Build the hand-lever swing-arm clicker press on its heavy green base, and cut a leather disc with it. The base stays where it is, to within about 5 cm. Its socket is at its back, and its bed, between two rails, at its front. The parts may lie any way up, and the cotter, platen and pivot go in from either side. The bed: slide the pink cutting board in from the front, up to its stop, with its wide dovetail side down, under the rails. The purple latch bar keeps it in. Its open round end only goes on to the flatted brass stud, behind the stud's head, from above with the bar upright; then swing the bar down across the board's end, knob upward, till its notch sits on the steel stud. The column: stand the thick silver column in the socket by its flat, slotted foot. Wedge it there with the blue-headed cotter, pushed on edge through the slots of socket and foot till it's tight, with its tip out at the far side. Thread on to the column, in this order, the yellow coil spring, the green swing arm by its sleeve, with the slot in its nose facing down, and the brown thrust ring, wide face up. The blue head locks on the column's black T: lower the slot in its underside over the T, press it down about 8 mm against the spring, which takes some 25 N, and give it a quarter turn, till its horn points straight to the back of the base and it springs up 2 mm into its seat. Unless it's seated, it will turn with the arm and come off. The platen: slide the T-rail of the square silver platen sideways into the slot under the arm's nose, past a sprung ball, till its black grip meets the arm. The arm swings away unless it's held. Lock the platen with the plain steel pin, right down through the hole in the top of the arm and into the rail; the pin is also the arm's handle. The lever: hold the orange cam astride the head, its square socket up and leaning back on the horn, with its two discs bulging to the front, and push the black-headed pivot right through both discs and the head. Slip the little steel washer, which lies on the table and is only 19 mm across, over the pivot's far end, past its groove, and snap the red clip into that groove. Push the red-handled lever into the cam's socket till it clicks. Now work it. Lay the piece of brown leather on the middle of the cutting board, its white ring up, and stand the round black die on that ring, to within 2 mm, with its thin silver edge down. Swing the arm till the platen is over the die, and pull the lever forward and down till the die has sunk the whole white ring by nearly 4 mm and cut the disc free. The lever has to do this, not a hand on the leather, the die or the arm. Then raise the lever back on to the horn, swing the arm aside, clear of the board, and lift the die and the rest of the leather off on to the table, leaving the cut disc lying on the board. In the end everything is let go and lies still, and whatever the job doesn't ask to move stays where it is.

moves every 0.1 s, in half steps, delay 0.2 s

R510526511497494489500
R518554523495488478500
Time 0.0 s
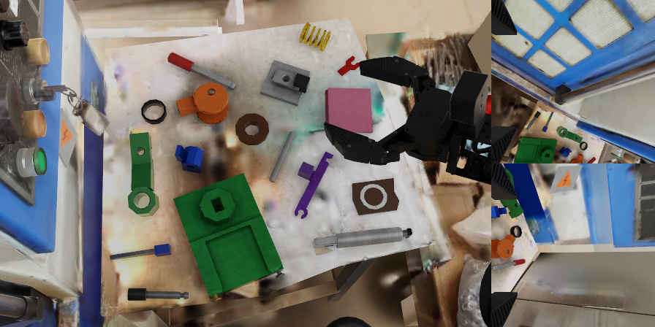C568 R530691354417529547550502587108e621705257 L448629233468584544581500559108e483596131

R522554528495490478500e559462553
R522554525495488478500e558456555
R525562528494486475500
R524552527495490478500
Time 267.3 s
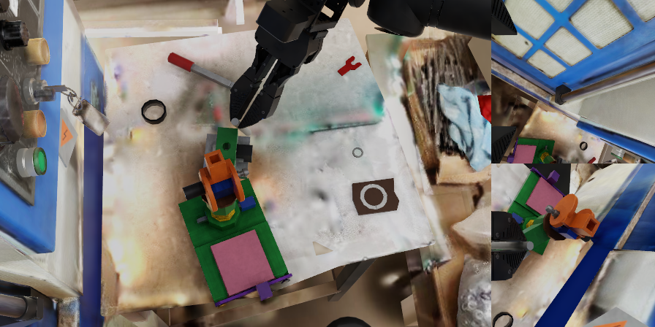C568 R498708350450570449427498568011e606647339 L448629233468584544581500559108e483596131

R493504503483510513491
R494506501483510513491
R490508501480512516491
R496514500484510511491
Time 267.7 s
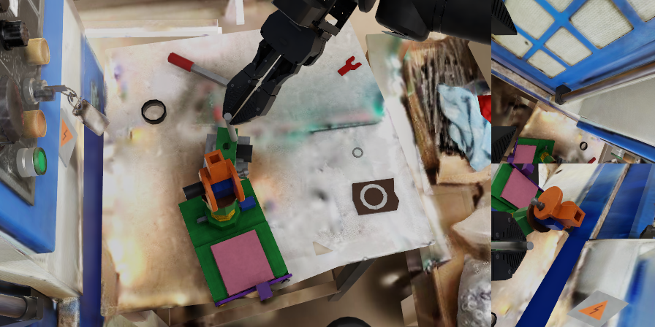C568 R495706351438556445432498574011e606650338 L448629233468584544581500559108e483596131

R502516497492504502491
R502510497
R502506497
R504506498
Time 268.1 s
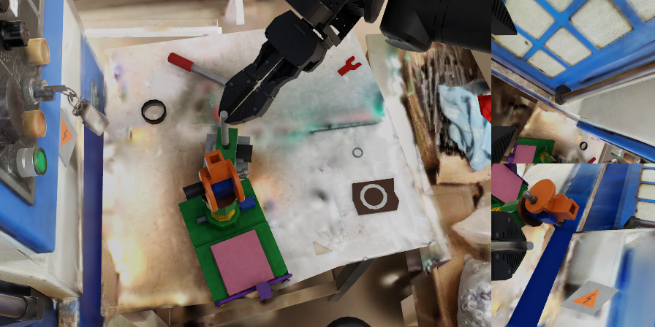C568 R494707351433548444436500577011e606651338 L448629233468584544581500559108e483596131

R504506498
R504506498
R504506498
R502506497
R502504497
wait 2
R501504498
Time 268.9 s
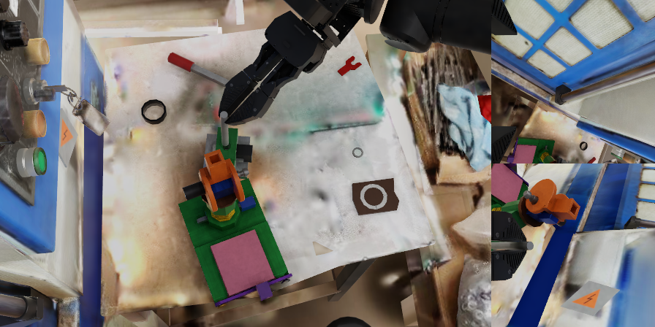C568 R494708351433548444436500577011e606652338 L448629233468584544581500559108e483596131

R502508497
R502510497
R501510498
R500512500
R500516500
R500518500
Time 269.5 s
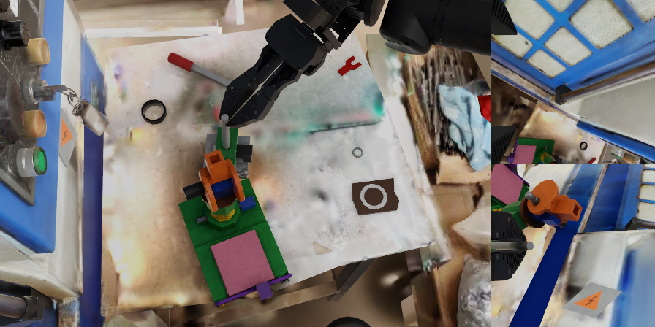C568 R494709350433548443436500576011e606652338 L448629233468584544581500559108e483596131

R500518500
R501512498
R502516497
R501516498
